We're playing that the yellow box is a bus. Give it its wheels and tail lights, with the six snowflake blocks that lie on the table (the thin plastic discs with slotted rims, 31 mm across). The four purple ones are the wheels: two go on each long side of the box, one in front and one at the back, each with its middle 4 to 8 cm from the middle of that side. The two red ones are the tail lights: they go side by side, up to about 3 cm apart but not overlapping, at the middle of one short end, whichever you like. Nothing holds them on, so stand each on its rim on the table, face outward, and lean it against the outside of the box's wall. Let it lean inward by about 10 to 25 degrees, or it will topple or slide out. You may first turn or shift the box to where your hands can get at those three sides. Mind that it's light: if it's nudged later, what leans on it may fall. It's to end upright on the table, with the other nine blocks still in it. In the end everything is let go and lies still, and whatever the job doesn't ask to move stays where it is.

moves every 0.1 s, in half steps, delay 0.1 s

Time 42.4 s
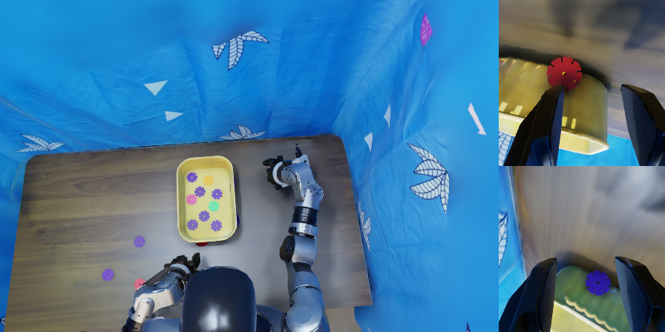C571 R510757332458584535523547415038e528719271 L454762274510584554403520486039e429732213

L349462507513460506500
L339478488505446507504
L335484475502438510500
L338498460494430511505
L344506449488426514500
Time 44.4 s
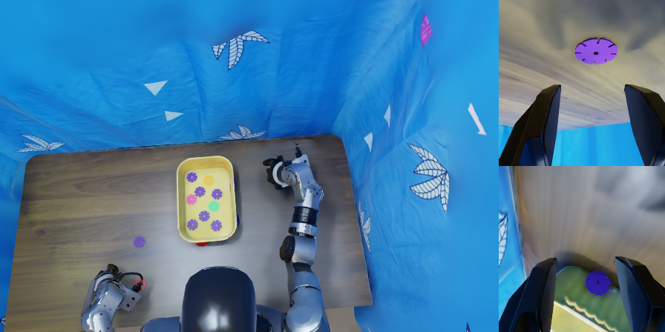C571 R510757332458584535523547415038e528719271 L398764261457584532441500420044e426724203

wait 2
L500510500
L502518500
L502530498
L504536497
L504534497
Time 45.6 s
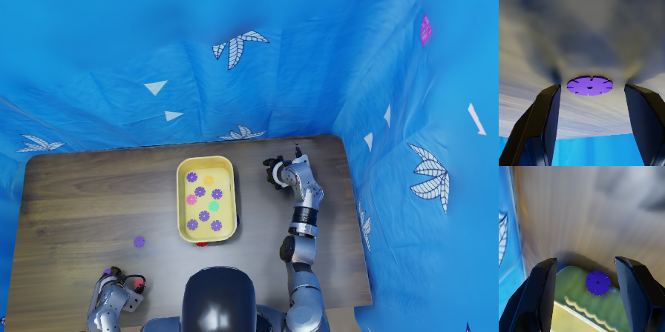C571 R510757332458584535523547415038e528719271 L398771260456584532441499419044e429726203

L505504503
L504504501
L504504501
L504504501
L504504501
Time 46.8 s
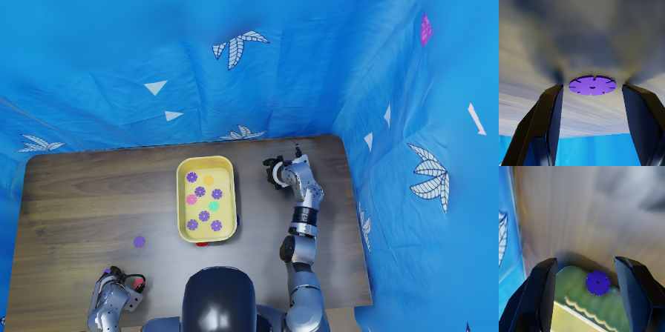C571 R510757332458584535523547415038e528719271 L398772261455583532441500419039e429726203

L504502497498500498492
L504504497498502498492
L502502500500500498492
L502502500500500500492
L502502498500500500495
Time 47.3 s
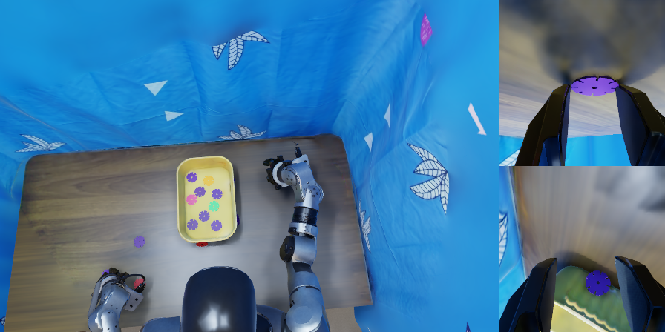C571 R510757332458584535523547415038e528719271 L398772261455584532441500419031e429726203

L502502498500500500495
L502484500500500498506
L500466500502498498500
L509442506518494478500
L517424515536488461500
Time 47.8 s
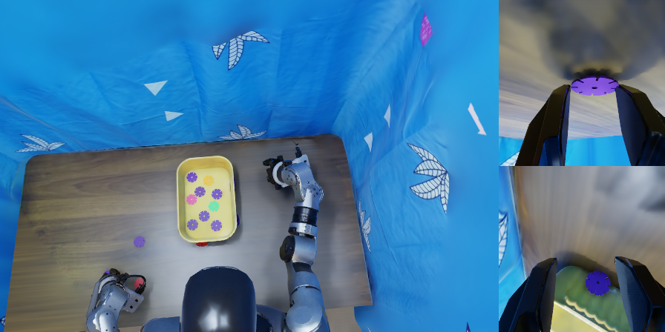C571 R510757332458584535523547415038e528719271 L399771260457585532441500420030e429726202

L537422526546488439500
L552424539550490428500
L571438554536494418500
L582448562523498413500
L597466578498498409500
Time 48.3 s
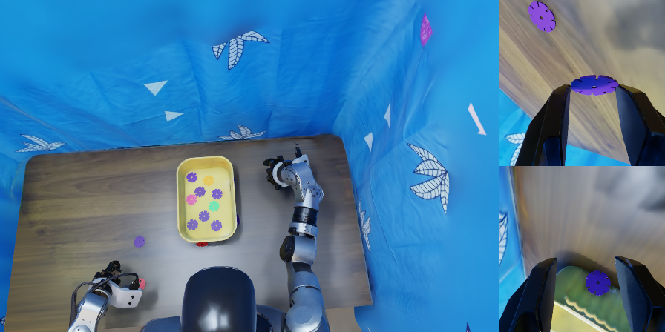C571 R510757332458584535523547415038e528719271 L410756267497584554459548422030e426721202

L606484582477500409500
L609502584460500416500
L605518577447498422500
L595534566443498433500
L584540560443498441500
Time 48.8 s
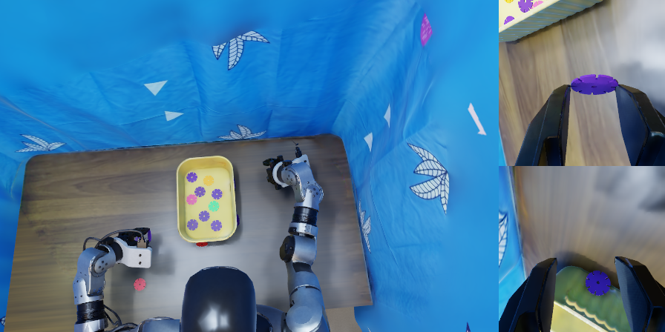C571 R510757332458584535523547415038e528719271 L431753286545579543488553416030e416721220

L561546536449496456500e514508589
L543540523460496471500e514502565
L520530509475496484500
L512514510488498490500
L503502506
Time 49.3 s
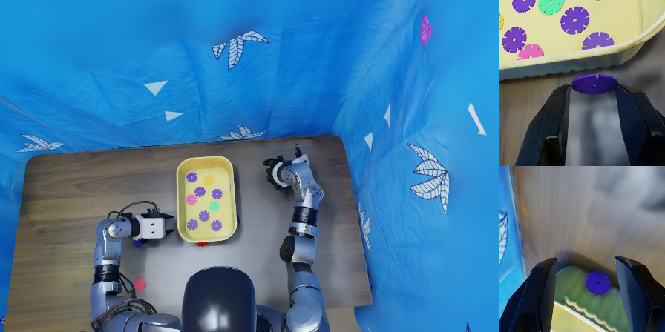C571 R510757332458584535523547415038e528719271 L445762294568570519502524403030e419724240

L501492508
L499488508
L500488510
L500486510
L499490508
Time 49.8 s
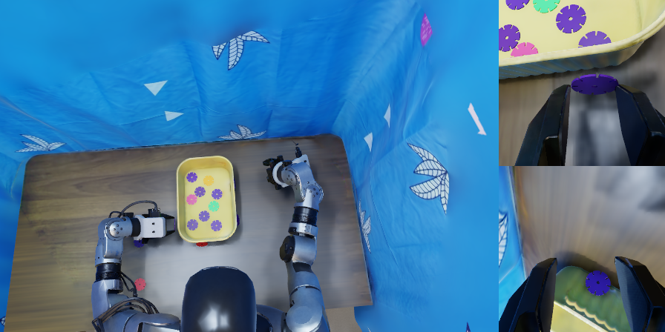C571 R510757332458584535523547415038e528719271 L446762294569570517502522402031e420724240

L499494504
L499494504
L498496502
hold
hold
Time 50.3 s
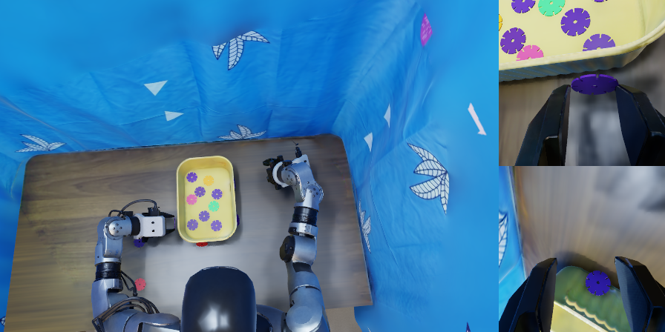C571 R510757332458584535523547415038e528719271 L446762295569570518502523403031e420724241

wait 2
L500506500
L502514500
L504524501
L506532499
L508534499
L508530497
L510524498e498498502
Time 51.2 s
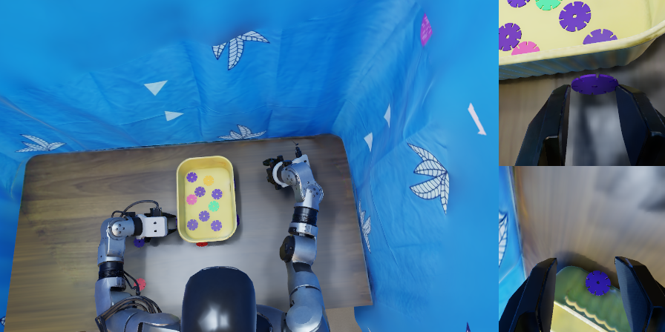C571 R510757332458584535523547415038e528719271 L446765296570569519503523403031e421725242

L512518498e496496501
L511512496
L511508496
L508506497
L506506497
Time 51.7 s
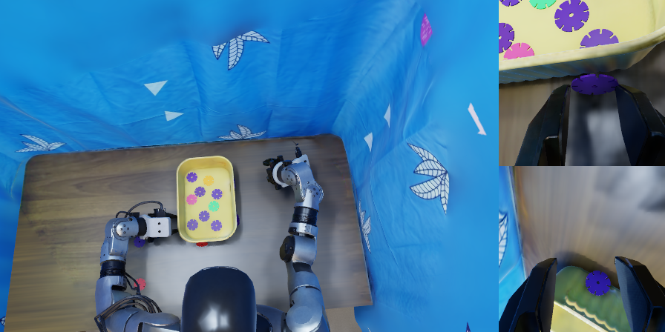C571 R510757332458584535523547415038e528719271 L448768296569570518502524403031e421725242

L503506495
L503506495
L503506495
L502506498
L502504498
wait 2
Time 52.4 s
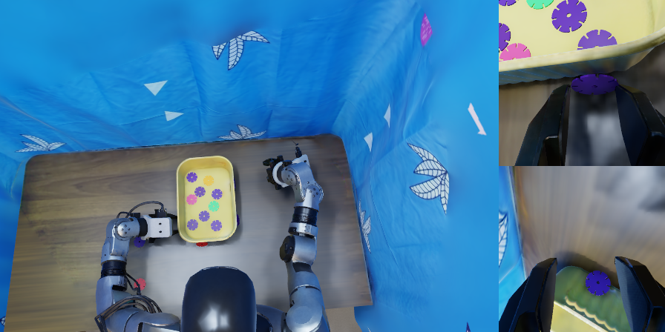C571 R510757332458584535523547415038e528719271 L448768295569570518502523403031e421725242

hold
L500500500502500500514
L500500500502500500508
hold
hold
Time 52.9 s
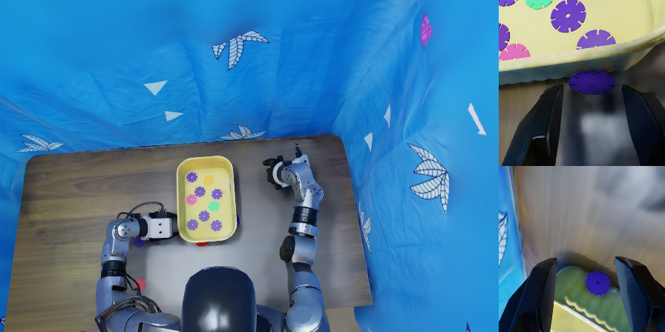C571 R510757332458584535523547415038e528719271 L448768295570569518502524403040e421725242

L492496499
L485492497
L454474482497494496500
L429458468495488493500
L424452437492476487500
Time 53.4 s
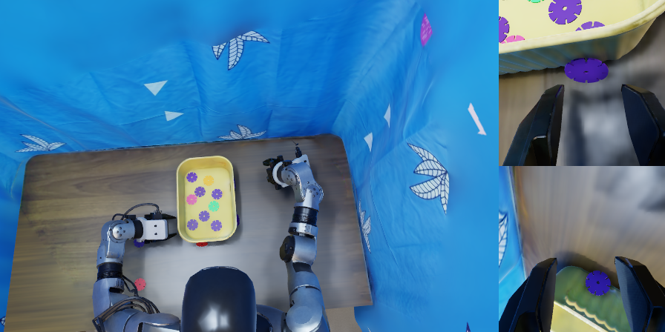C571 R510757332458584535523547415038e528719271 L444767293569570518503522403039e420723239

L436452414491466481500
L453454409491460481500e466434388
L462452426497456482500e480430400
L464464423496452487505
L460474422496448491505
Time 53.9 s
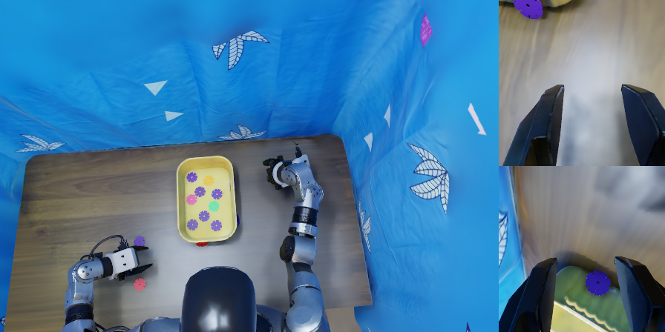C571 R510757332458584535523547415038e528719271 L430761270569567528532507405040e413712218

L461492430495452497500
L463508442496454499500
L475520464496468501500
L484526479496480501500
L490518490496492503500
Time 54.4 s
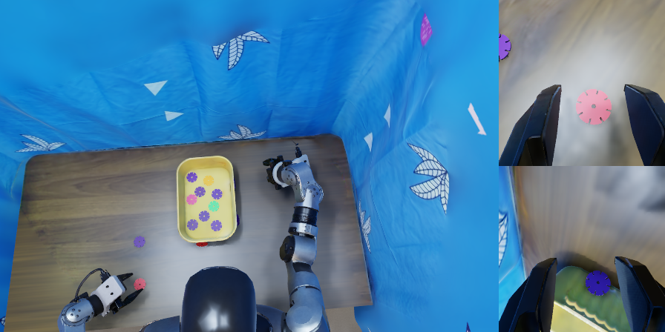C571 R510757332458584535523547415038e528719271 L424762256560566545559501420043e417705203

L494514487494496503500
L496508489
L496506489
L496506489
L496506491
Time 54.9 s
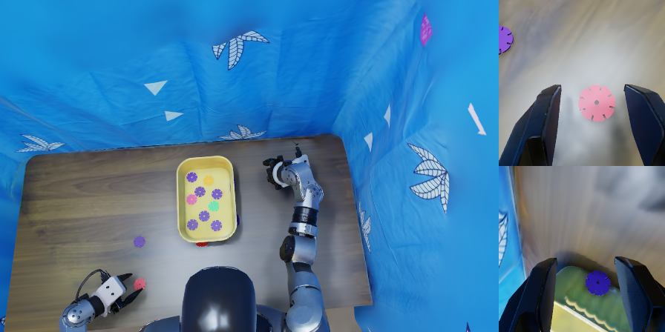C571 R510757332458584535523547415038e528719271 L423764256557567547562502421043e417706203

L497504492
L499504494
L499502496
hold
hold
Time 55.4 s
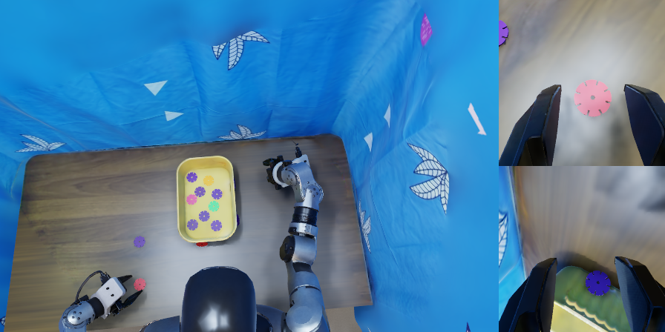C571 R510757332458584535523547415038e528719271 L423764255557568546562501422043e417706202

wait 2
L500508500
L500518498
L500528498
L501534496
L501532496
L501526496
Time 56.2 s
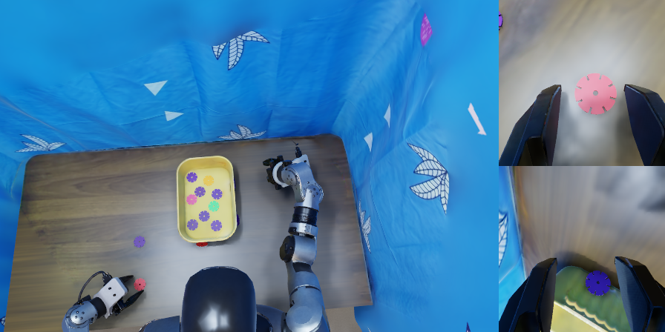C571 R510757332458584535523547415038e528719271 L422769255556568547563501422043e418710203

L503518495
L504512497
L504506499
L504504497
L502504498
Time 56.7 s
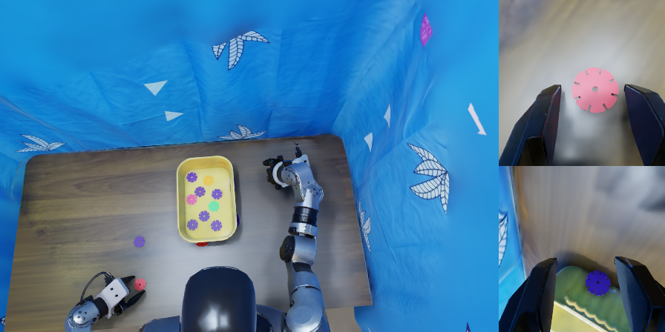C571 R510757332458584535523547415038e528719271 L423771255557568547562502422043e418712204

L502504498
L502504498
L502504498
L502504498
L502504498
L502504498498500498495
L502504498498500498495
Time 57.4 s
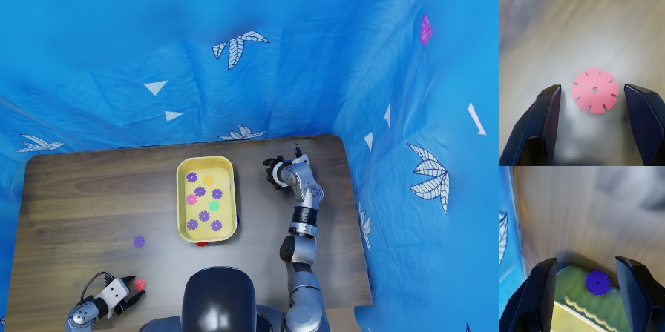C571 R510757332458584535523547415038e528719271 L423771255557567547562502421043e418712204

L502502498498500498492
L500502500498498500492
L498502502500498500492
L496502503500498500492
L496502503500498500492
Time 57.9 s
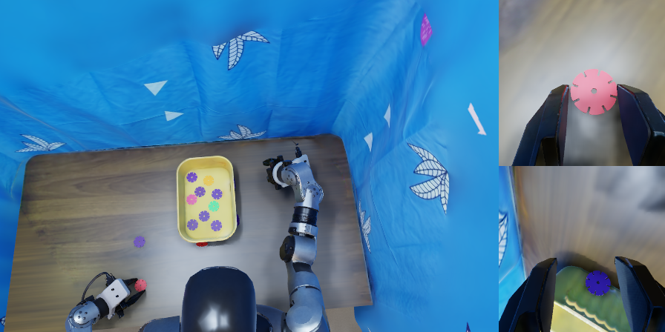C571 R510757332458584535523547415038e528719271 L424771254559567545561500420032e418712204

L496502503500496500492
L496502503500496500495
L496502503500496500495
L496484503500500502506
L497464505503502504500
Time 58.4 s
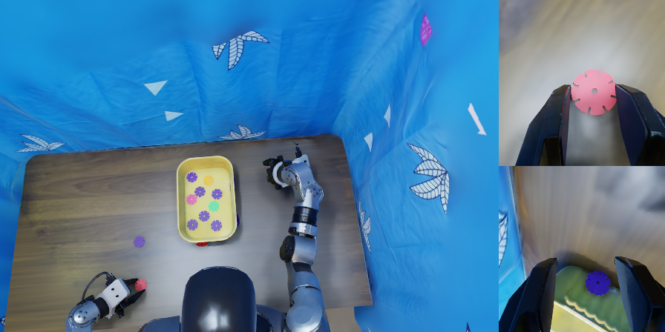C571 R510757332458584535523547415038e528719271 L424771254559567545560500420030e418712205

L516442511507532507500
L542426531517562505500
L566432537523582506500
L575442533527588505500
L583452532536588508500
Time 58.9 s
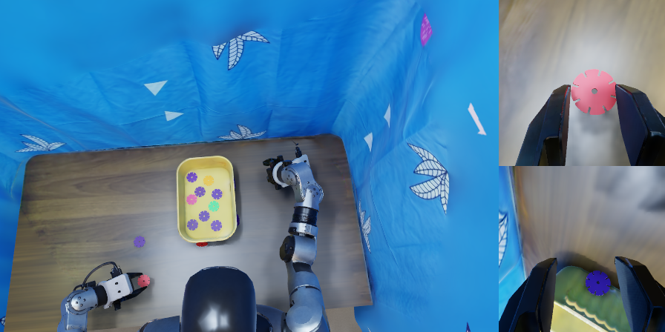C571 R510757332458584535523547415038e528719271 L430761258568568527529509405030e414707209

L586460527540586509500
L590470526550580515500
L592476528554576519500
L592486528562568527500e505534526
L589490529567560535500e508538523
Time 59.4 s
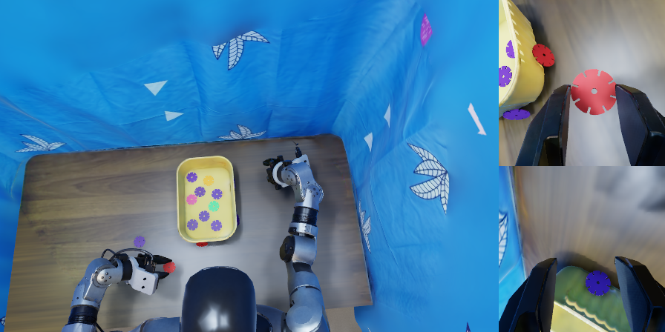C571 R510757332458584535523547415038e528719271 L448754265570571509469541414030e412710218

L584498527569550544500
L579500531570544550500
L572506528566536553500
L565510525561528554500
L553514521552522554500
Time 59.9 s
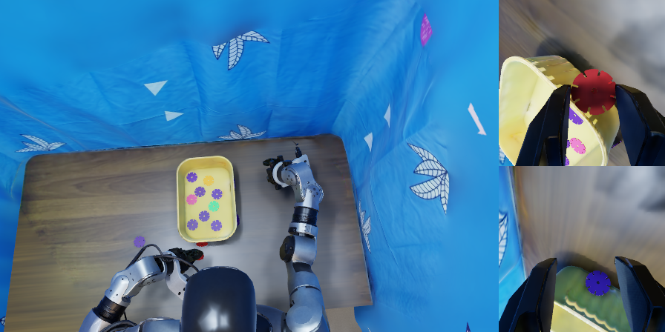C571 R510757332458584535523547415038e528719271 L466754272549583526428555458030e416719224

L546516520546518553500
L536520518537516550500
L530522519533516547500
L519522517525512538500
L513524514520510533500
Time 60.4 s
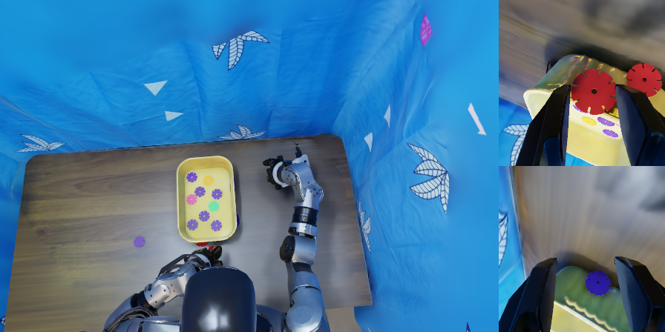C571 R510757332458584535523547415038e528719271 L475758278523585547408535482030e425732232

L506518511514508522500
L504510509511508514500
L503502506507506507500
L507496505505504503500
L507494503
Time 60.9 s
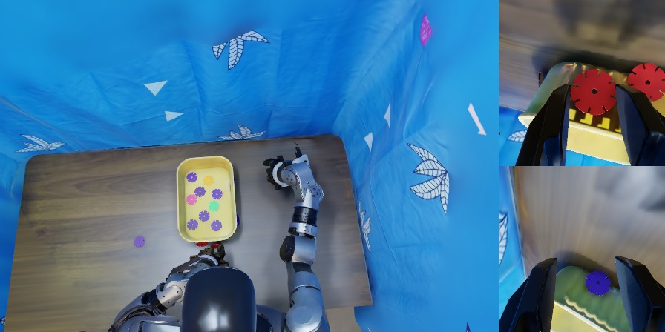C571 R510757332458584535523547415038e528719271 L475762279513584552404523487030e429735234

L507494503
L504494501
L504494501
L504494501
L504494501
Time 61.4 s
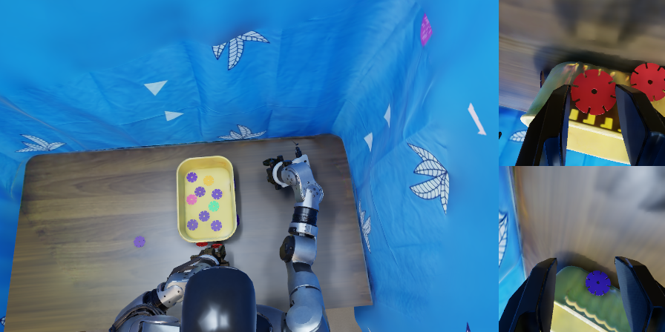C571 R510757332458584535523547415038e528719271 L475762279513584553403522487030e429735234

L502496502
hold
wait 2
L502508500
L500514502
L501524504
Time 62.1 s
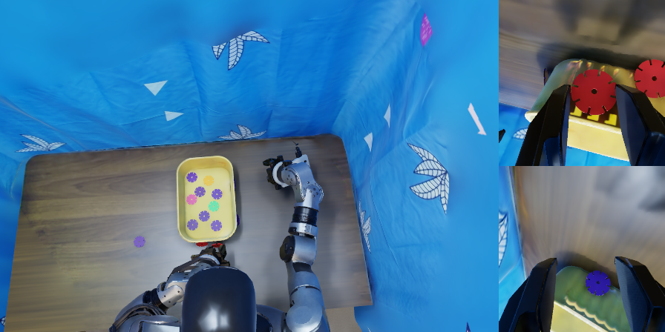C571 R510757332458584535523547415038e528719271 L476762280514583553403523489030e429735234

L499532504
L497532505
L497528507
L497520509
L497516509
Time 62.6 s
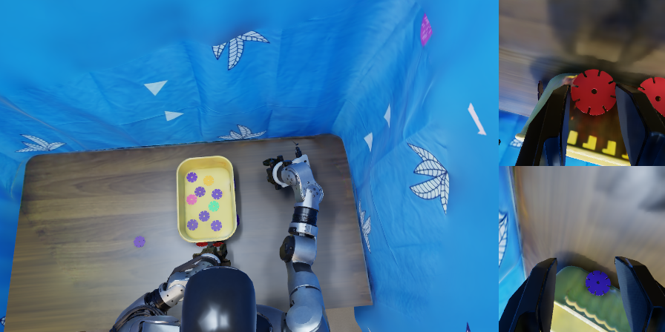C571 R510757332458584535523547415038e528719271 L476767281514583553403523489030e430735233

L497510509
L499506508
L499504506
L498502502
hold
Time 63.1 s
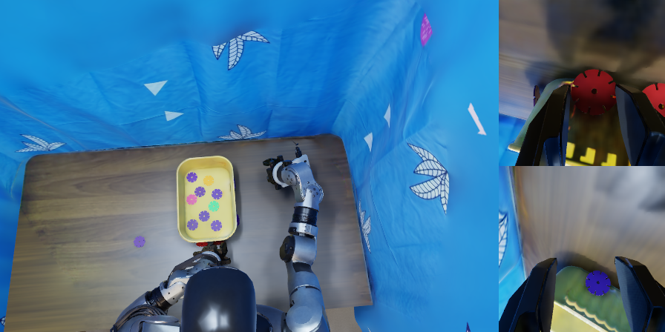C571 R510757332458584535523547415038e528719271 L476769282513584553403523489030e430735234

hold
L498502502502498498514
L498502502502498498508
hold
hold
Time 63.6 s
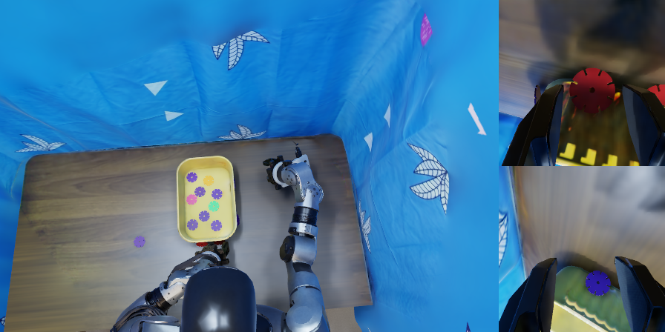C571 R510757332458584535523547415038e528719271 L476769282514583553404524489039e430735233

L497496492
L498490486
L494474469497496492500
L492464457493492483500
L476460456482476458500
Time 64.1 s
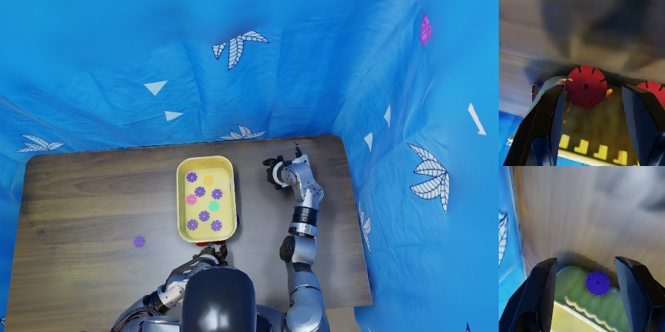C571 R510757332458584535523547415038e528719271 L474767279514584553404525486039e428734230

L465458466473464438500
L454460482469456428500
L456460494469452428500
L454462502467448431500
L447466508464444433500
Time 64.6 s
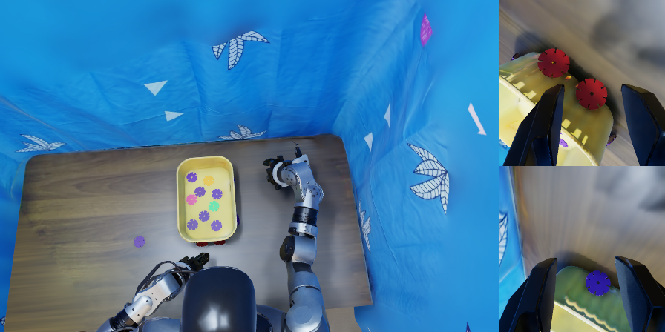C571 R510757332458584535523547415038e528719271 L465761271536584540429553453039e417721218

L441470511463440440500
L439472513463438442500e502482467
L434476518464432446500e509496470
L430482517462428448500
L424488518463422452500
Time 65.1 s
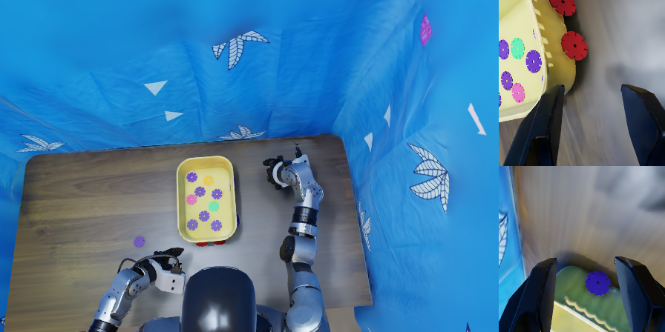C571 R510757332458584535523547415038e528719271 L453757272552577538479554419039e416713210

L420492520464416456500
L419496523469412461505
L421502524473408462505
L421508526481404465500
L422512528486404466500
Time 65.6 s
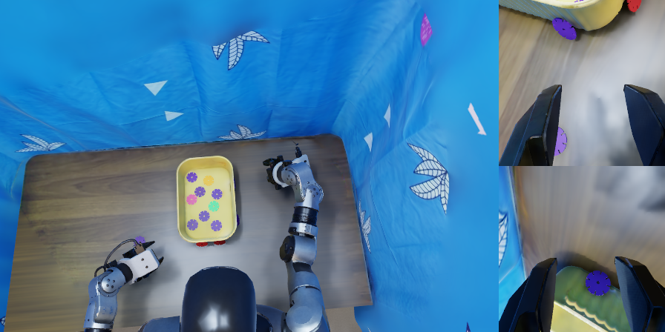C571 R510757332458584535523547415038e528719271 L436756277546570554553527420043e419716206

L426518528494406467500
L432522527498408468500e541558503
L443530520501420471500e545560504
L452534515502434477500
L467530506501456486500
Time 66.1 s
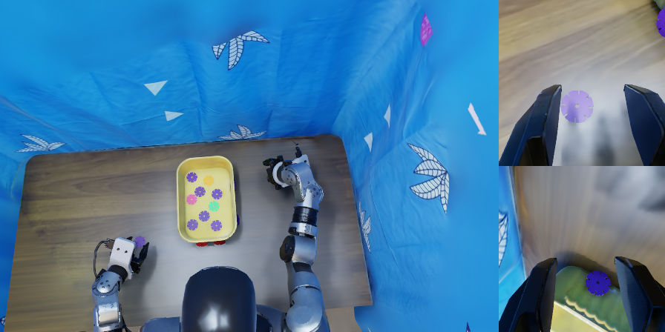C571 R510757332458584535523547415038e528719271 L423760284519562576596506471043e426726206

L480528500502470489500
L489516498501486496500
L496506499502494498500
hold
hold
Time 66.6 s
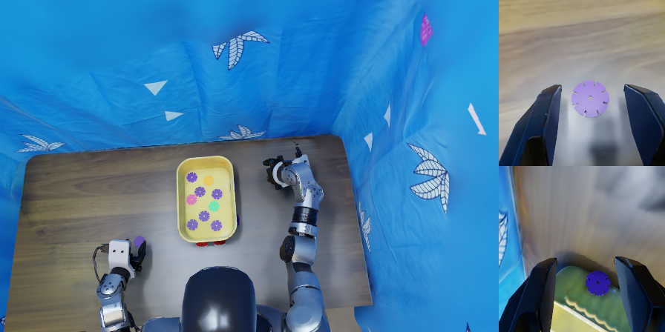C571 R510757332458584535523547415038e528719271 L420764284509561579599500488043e431730206

hold
L498508500
L498516500
L500528500
L500534500
L502532500
L502526500
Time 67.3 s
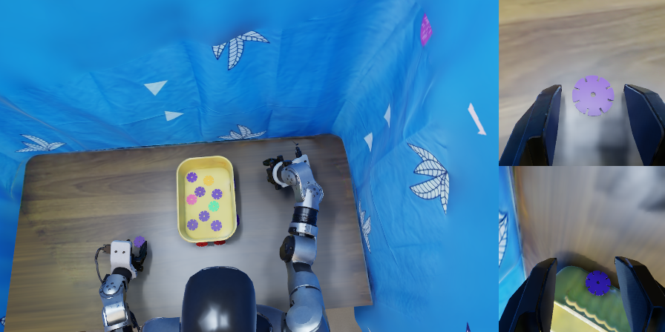C571 R510757332458584535523547415038e528719271 L419769285509561579599500489043e432731207

L502518500
L502512500
L502506498
L502504498
L502504498
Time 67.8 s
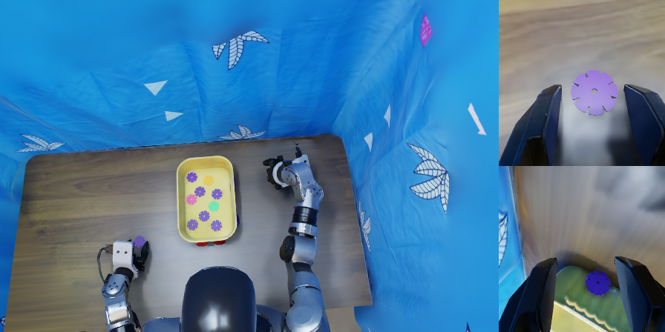C571 R510757332458584535523547415038e528719271 L419771285509560579599500489043e433732207

L502504498
L501504496
L502504498
L502504498
L502504498
L502504498
L502504498
hold
L502502498498500498495
L502502498498500498495
L500502498498500500492
L500502498498500500492
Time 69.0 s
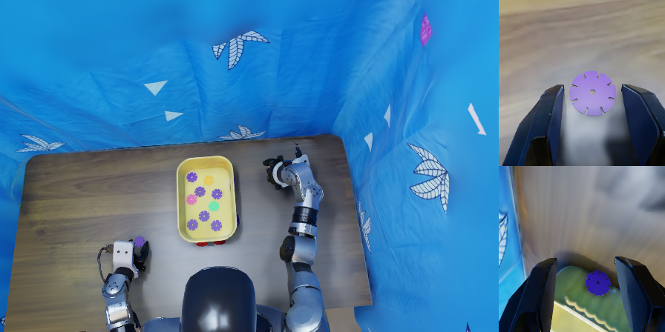C571 R510757332458584535523547415038e528719271 L420771285509560580599500488038e433732207

L500502498498500500492
L500502498498500500492
L498502498498500500492
L498502498498500500492
L498502498500500500495
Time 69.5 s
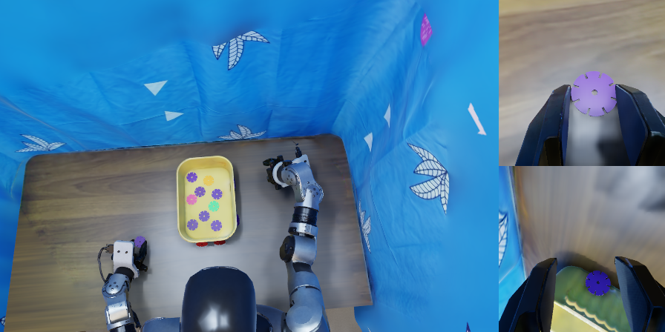C571 R510757332458584535523547415038e528719271 L420771285510560579599500488030e433732207

L498502498500500500495
L496484501500496500506
L494466501502494500500
L475442533512468498500
L457422567526444495500
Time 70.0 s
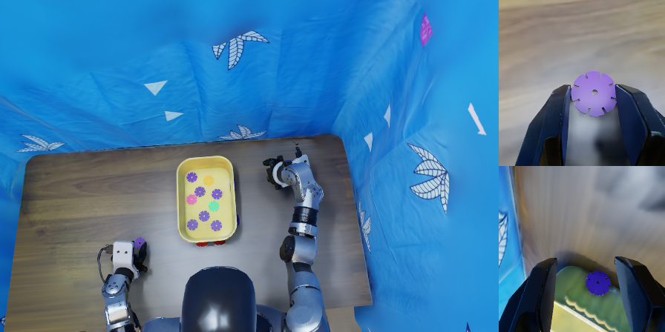C571 R510757332458584535523547415038e528719271 L419770285507562579600499492030e434733209

L455428587528426485500
L456444583522420476500
L469462575512422463500
L480470567506424454500
L498486557496432444500
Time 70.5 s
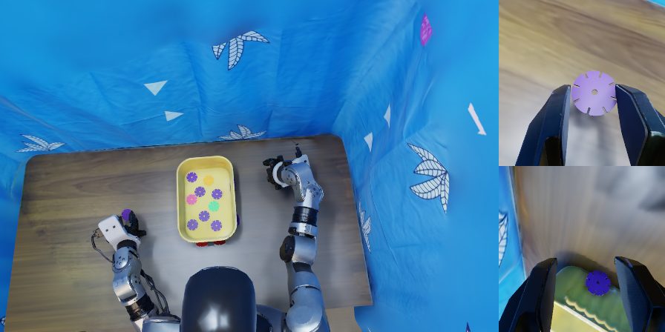C571 R510757332458584535523547415038e528719271 L412758304471551581588480544030e443741229

L511494551491438437500
L527500546485450428500
L540504542482458422500
L558508540479470418500
L570510538477478415500
